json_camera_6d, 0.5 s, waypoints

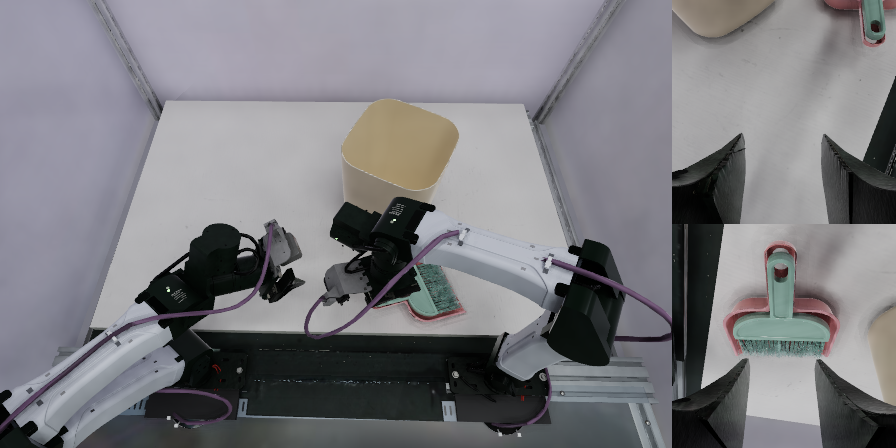R 122 116 751, 0 50 87, -33 -82 47, 45. L -77 90 752, 81 -12 57, 40 83 -39, 54. Camera 835, -1 -50 -87
{"right": {"position": [0.122, 0.116, 0.751], "rotation": [-0.945, 0.284, -0.160, -0.326, -0.818, 0.473], "gripper": 0.045}, "left": {"position": [-0.077, 0.090, 0.752], "rotation": [0.424, -0.539, -0.727, 0.397, 0.833, -0.386], "gripper": 0.054}}

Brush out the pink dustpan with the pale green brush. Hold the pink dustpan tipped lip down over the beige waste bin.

{"right": {"position": [0.127, 0.111, 0.740], "rotation": [-0.948, 0.276, -0.158, -0.318, -0.824, 0.469], "gripper": 0.045}, "left": {"position": [-0.077, 0.090, 0.752], "rotation": [0.424, -0.539, -0.727, 0.397, 0.833, -0.386], "gripper": 0.054}}
